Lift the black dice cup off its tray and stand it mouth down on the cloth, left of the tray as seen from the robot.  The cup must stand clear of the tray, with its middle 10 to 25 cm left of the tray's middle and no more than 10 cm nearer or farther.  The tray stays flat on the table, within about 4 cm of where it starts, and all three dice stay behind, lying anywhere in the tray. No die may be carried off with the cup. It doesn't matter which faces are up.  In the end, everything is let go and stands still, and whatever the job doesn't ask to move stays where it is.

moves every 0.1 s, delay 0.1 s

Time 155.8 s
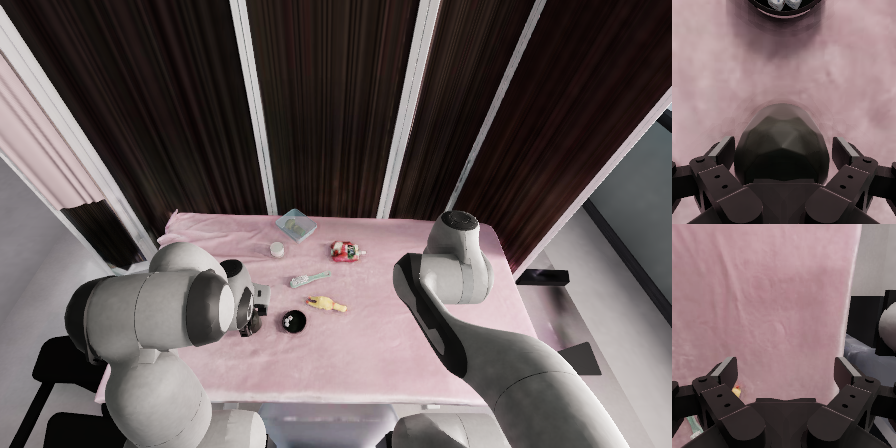C550 R563704352502600496504496400085e563616237 L433772367500600499504499400085e436616304

L500497501
L500496501
L500496500
L501496500
L501496500
L501491496499501500500
L501485493498501500500
L501473493
L501460493
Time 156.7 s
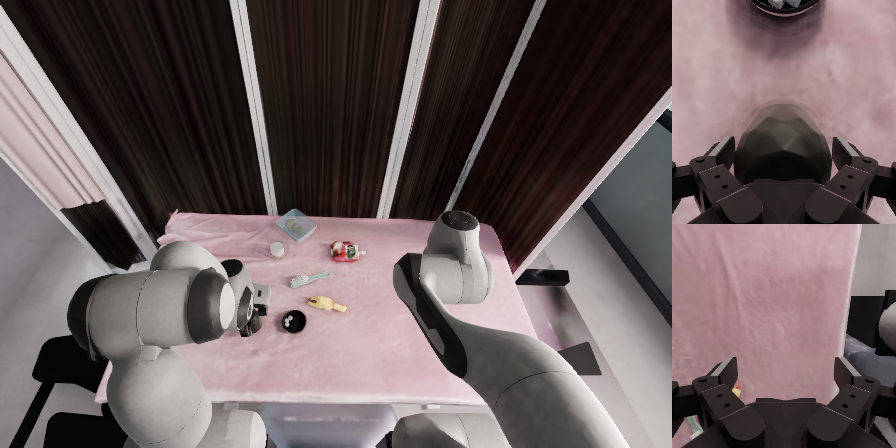C550 R563704352502600496504496400085e563616237 L433772367501600499504499400085e436616303

L501441495
L501426495
L502418493
L503416491
L504437489
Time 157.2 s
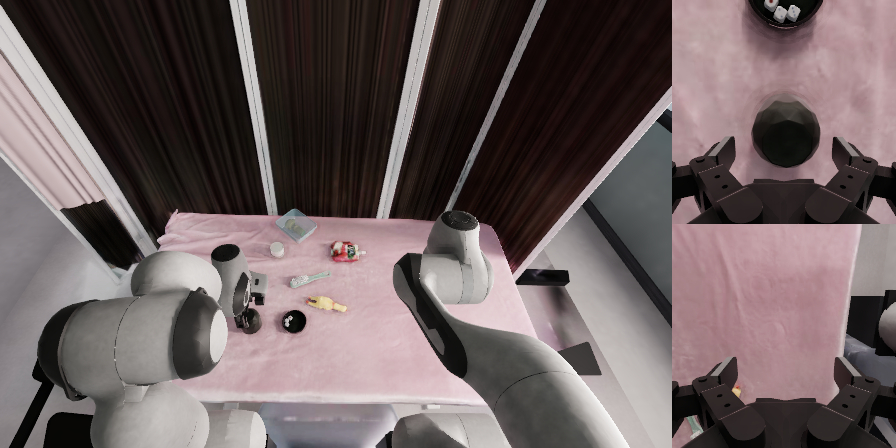C550 R563704352502600496504496400085e563616237 L433756368500600497503497400085e437611290

L504459488
L505480488
L506493487
L506497486
L506497487
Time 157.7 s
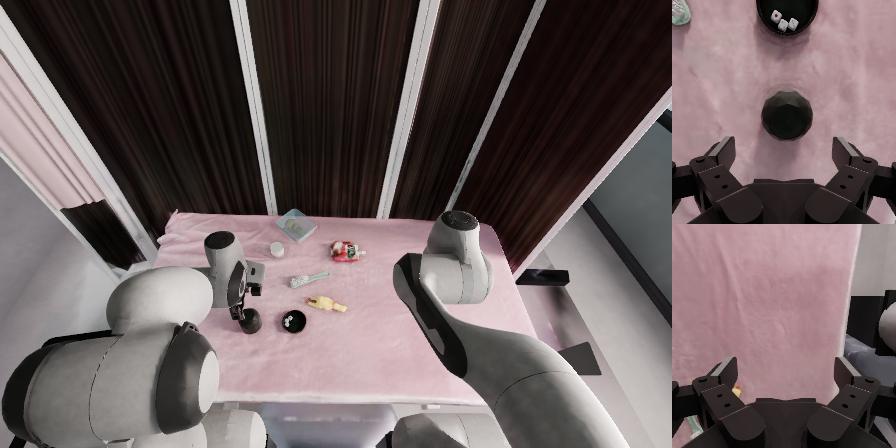C550 R563704352502600496504496400085e563616237 L432744369499600499503499400085e438609277

L506496488
L506495489
L506495489
L506495490
L506495489
L506495489
L506495489
L506495489
L506495489
L505495490
L505494492
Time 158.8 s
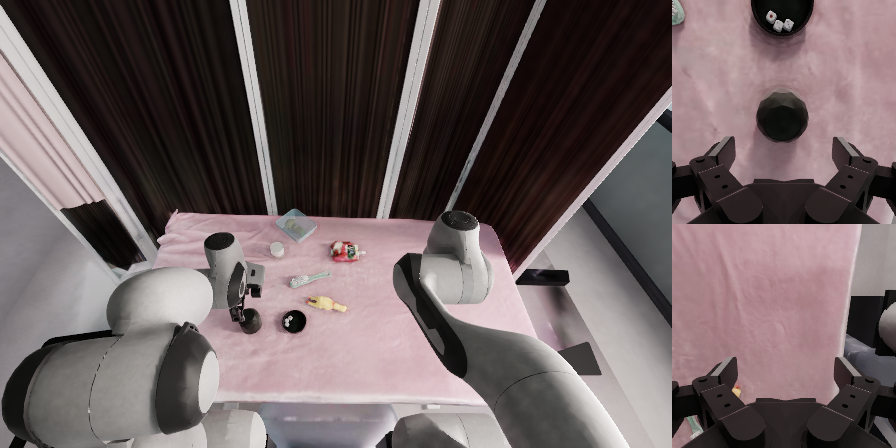C550 R563704352502600496504496400085e563616237 L432745367500600497503497400085e438609277

L504494495
L503494497
L503495497
L503496497
L503496497
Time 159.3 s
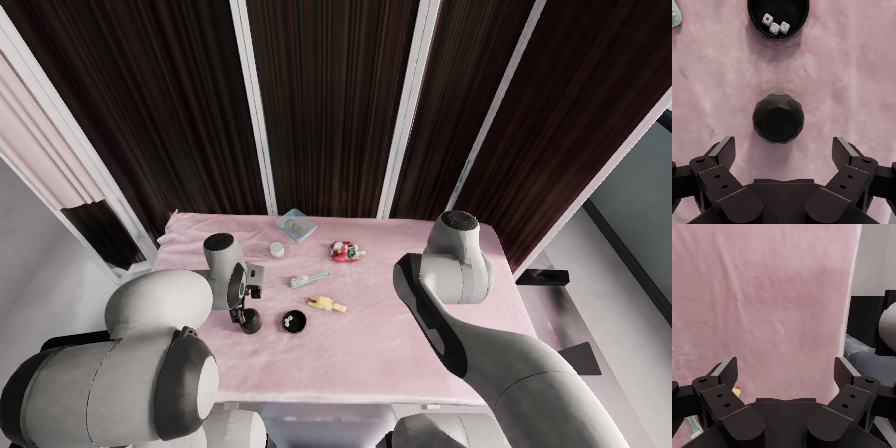C550 R563704352502600496504496400085e563616237 L433744366500600497504497400085e438609275

L503496498
L503496498
L502496498
L502497498
L501497498
L501497498
L501497498
L501497498
L501497499
L501498499
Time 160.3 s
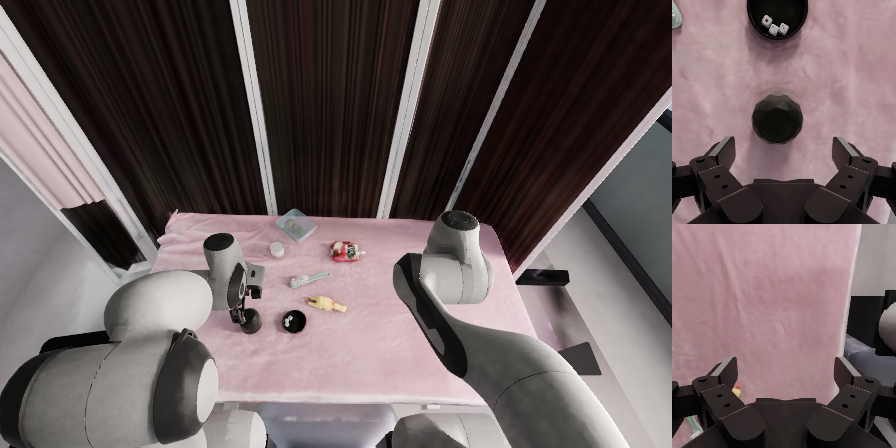C550 R563704352502600496504496400085e563616237 L433744366500600497504497400085e438609274

L501498499
hold
hold
hold
hold
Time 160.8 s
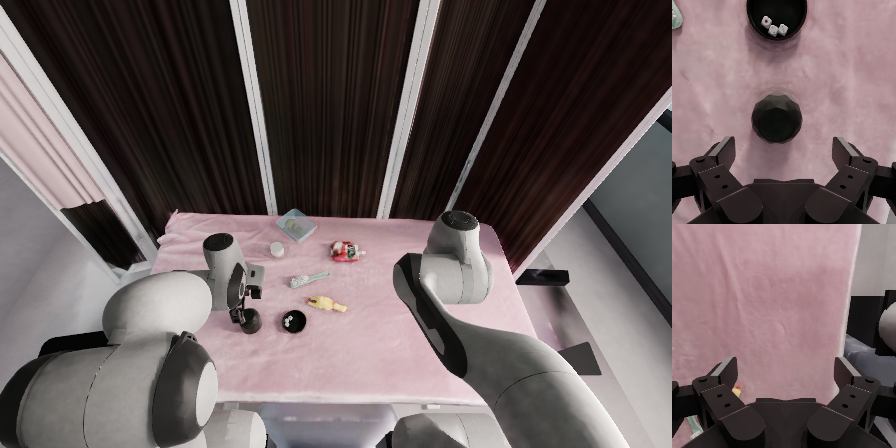C550 R563704352502600496504496400085e563616237 L433743365500600497504497400085e438609274

hold
hold
hold
hold
hold
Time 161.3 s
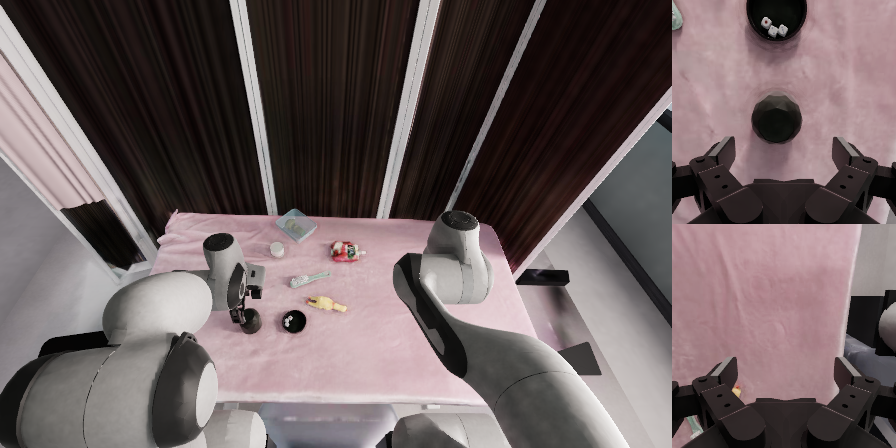C550 R563704352502600496504496400085e563616237 L433743365501600497504497400085e439609273

hold
hold
hold
hold
hold
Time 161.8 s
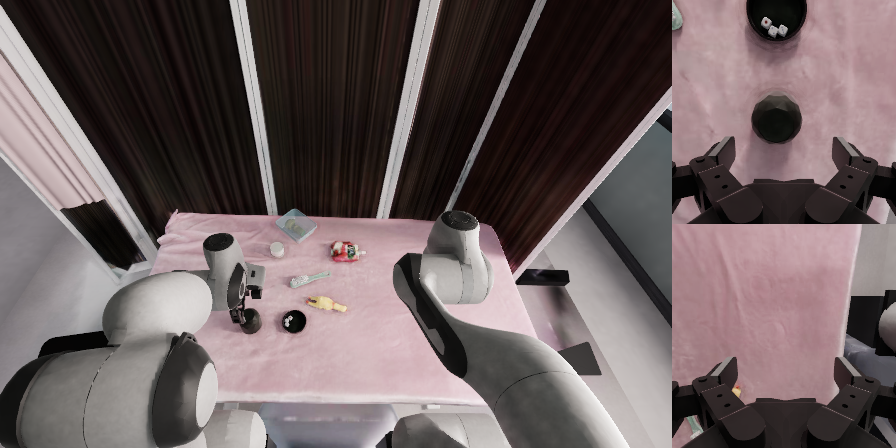C550 R563704352502600496504496400085e563616237 L433743365501600497504497400085e439609273

done
